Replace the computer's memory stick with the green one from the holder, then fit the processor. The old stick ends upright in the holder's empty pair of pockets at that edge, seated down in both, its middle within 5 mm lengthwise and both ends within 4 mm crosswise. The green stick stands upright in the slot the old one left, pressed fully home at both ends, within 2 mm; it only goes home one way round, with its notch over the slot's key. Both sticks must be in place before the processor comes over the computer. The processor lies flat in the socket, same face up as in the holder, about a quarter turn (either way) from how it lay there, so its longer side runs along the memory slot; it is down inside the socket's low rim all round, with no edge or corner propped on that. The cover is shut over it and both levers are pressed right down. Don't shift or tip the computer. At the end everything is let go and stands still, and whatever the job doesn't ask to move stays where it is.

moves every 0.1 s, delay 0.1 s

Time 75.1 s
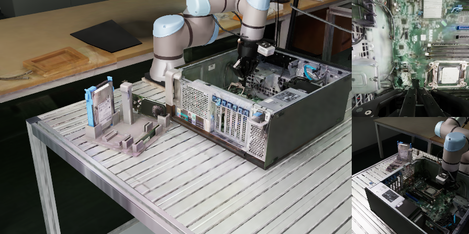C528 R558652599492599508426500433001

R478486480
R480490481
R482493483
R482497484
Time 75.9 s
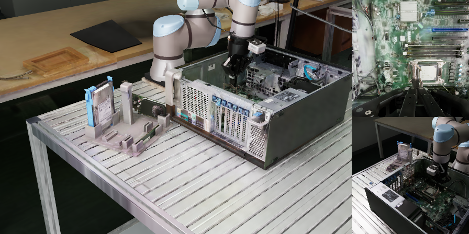C528 R549647590492599508426500433001

R486509488
R486511488
R486514488
R486515488
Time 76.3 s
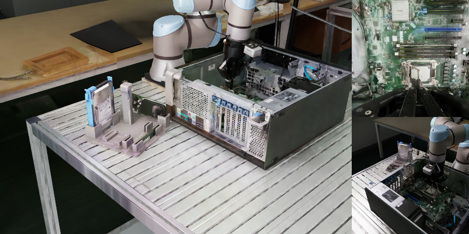C528 R545649587493599508426500433001

R487514489
R489516490
R490518491
R490520492
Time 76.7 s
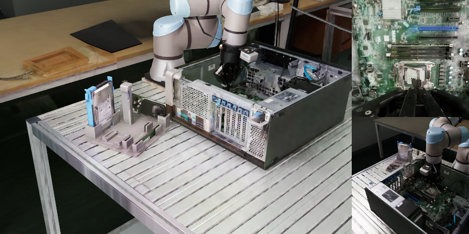C528 R542653584493599508426500433001

R491521493
R493518494
R493518495
R493519495
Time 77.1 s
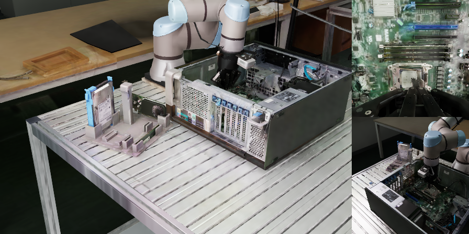C528 R540657582493599508426500433001

R494516496
R495513497
R497510498
R498507499
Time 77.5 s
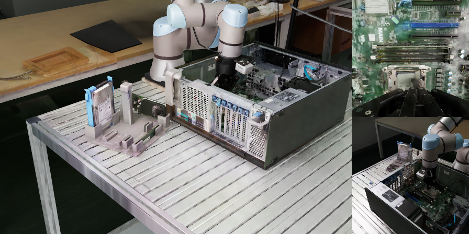C528 R539661581493599508426500433001

R499506500
R499504500
R499503501
R499498501
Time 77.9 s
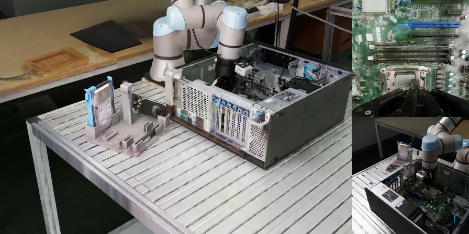C528 R539662581493599508426500433001

R500493501
R495478499
R492463497
R478449492
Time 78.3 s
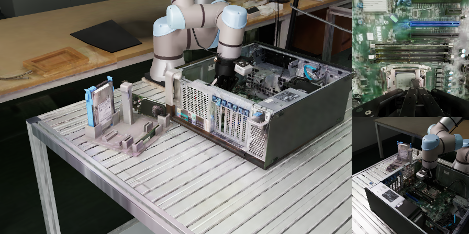C528 R538660581492599508426500433001

R466440489
R470451490
R477465493
R486479496
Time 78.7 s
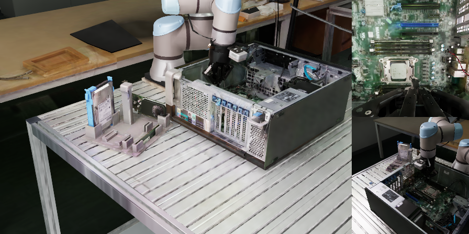C528 R532648579493599508426500433001

R493489498
R497495499
R499498499
hold
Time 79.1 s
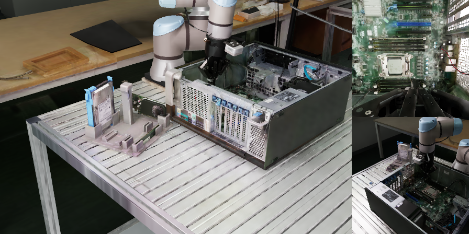C528 R529644578493599508426500433001

hold
hold
hold
hold
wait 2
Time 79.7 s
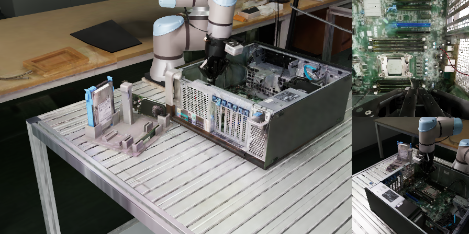C528 R530644578493599507426499433001

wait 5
R493500500
R487500500
R482500499
R478501499
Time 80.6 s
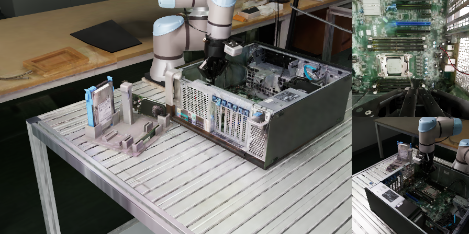C528 R528645578493599508426500433001

R482501499
R485506501
R488511503
R490515505
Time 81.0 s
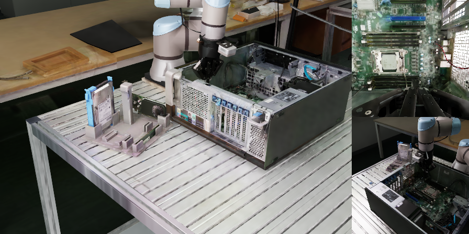C528 R524645578493599508426500433001

R497513509
R504509511
R510504514
R513501513
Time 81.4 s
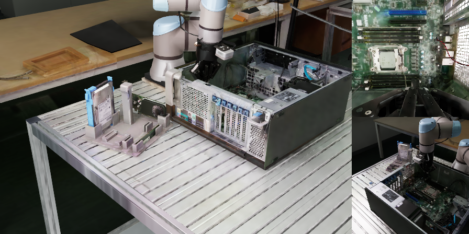C528 R523648580493599508426500433001

R515502514
R516503515
R516505515
R517506516
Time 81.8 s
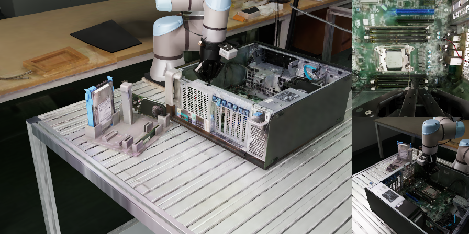C528 R526649583493599508426500433001

R514505512
R513508511
R513510511
R513513511
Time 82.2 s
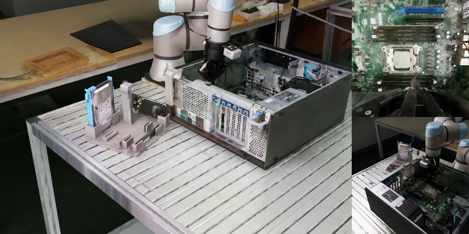C528 R530650587493599508426500433001

R513515512
R510512509
R509514508
R508516507
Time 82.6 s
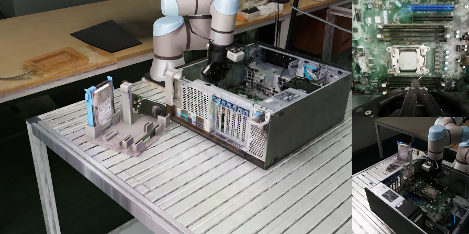C528 R533654589493599508426500433001

R508518507
R507518506
R506518505
R505518504
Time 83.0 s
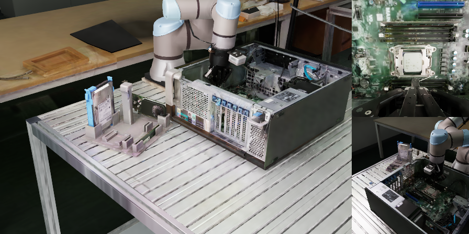C528 R535658591493599508426500433001

R503515503
R502512502
R501509501
R501506500
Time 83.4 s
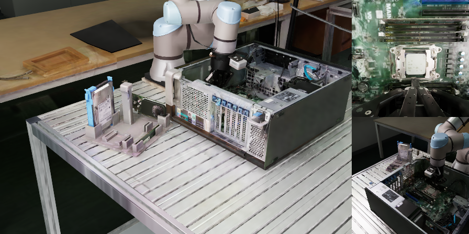C528 R536661592493599508426500433001

R501504500
R501502500
R501497500
R500493500
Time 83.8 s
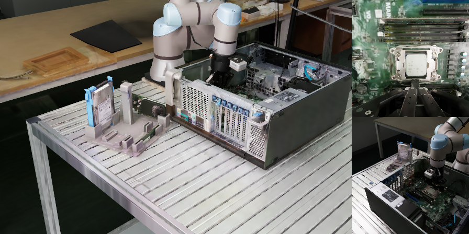C528 R536662592493599508426500433001

R502480497
R504468492
R509460479
R513456469
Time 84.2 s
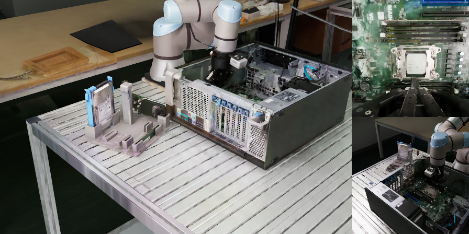C528 R536659591492599508426500433001

R511465472
R508476479
R505486487
R503493493
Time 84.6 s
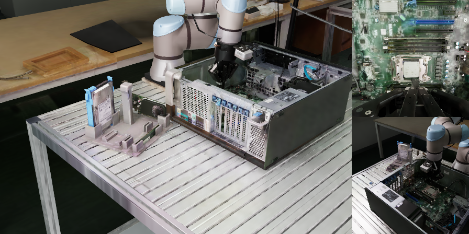C528 R538650585493599508426500433001

R502496496
R501498498
R501499499
hold
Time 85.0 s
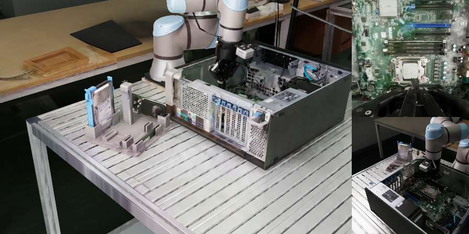C528 R539649584493599508426500433001

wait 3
R503500495
R506500490
R509500485
R511500481
R512500480
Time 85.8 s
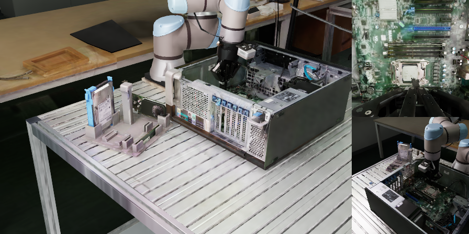C528 R540649582493599508426500433001

R512500480
R511504482
R510509483
R509513484
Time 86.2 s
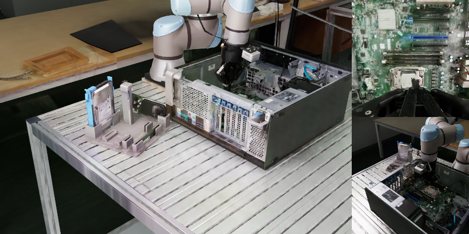C528 R543649577493599508426500433001

R507512488
R504515491
R501517494
R499520496
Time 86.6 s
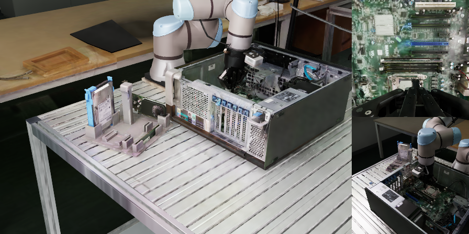C528 R545652574493599508426500433001

R498523497
R497522498
R498522499
R498521499
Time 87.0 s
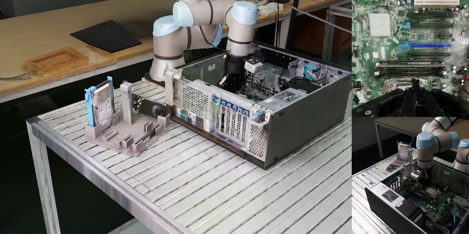C528 R545657573493599508426500433001

R498517500
R498513500
R499509500
R499507500
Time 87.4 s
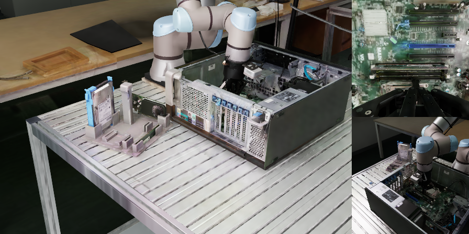C528 R544661573493599508426500433001

R499504500
R499503501
R499498501
R499493501
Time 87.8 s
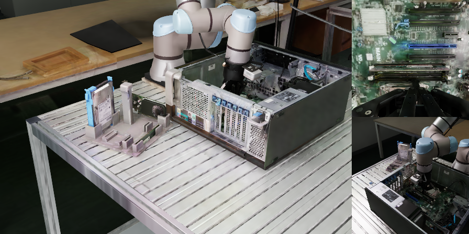C528 R544662573493599508426500433001

R499477501
R499462502
R499444504500500500540
R499431508500500500540
R499424514500500500540
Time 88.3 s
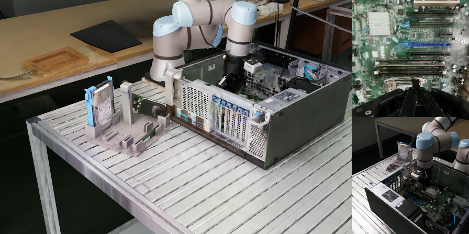C528 R544655574493599508426500433001

R498421520500500500540
R499439517500500500540
R499458513500500500540
R499475508500500500540
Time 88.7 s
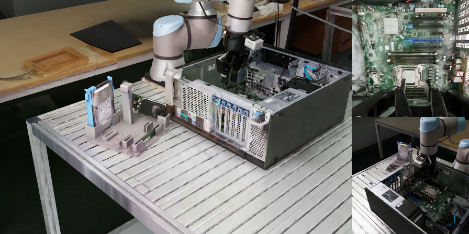C528 R544638577492599508426500433040

R500487504500500500540
R500493502500500500540
R500497501499500500531
R500500500499500500516
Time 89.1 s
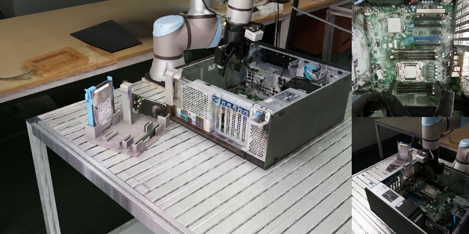C528 R544633579492599508426500433076

R500501499500500500509
R500502499500500500505
R500503499
R500503500
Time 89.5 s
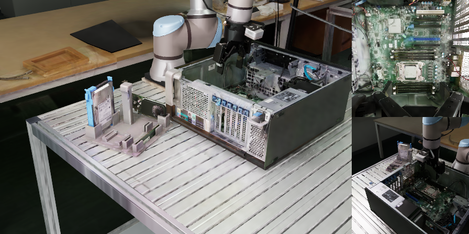C528 R544632579493599508426500433089

R500502500
hold
hold
hold
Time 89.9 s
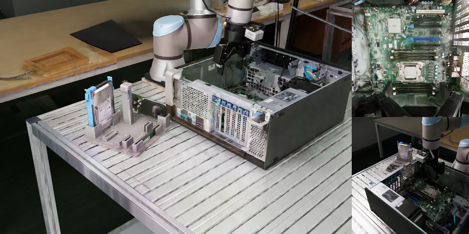C528 R544633579493599508426500433089

hold
hold
hold
hold
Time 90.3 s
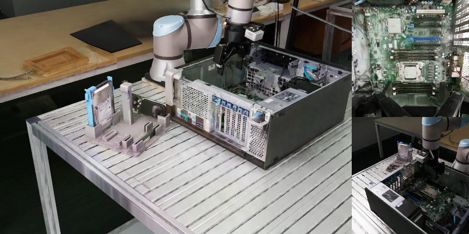C528 R544633579492599508426500433089

hold
hold
hold
hold
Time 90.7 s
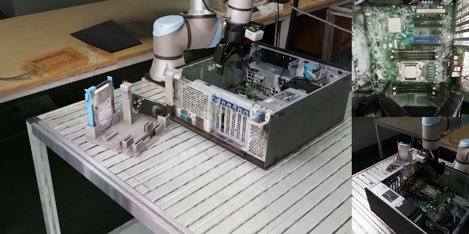C528 R544633579492599508426500433089

hold
hold
hold
hold
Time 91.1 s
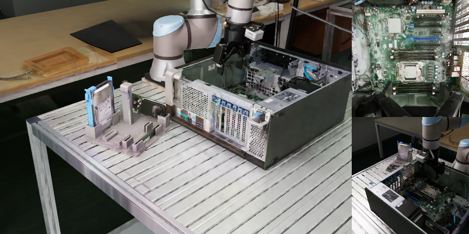C528 R544633579492599508426500433089

done
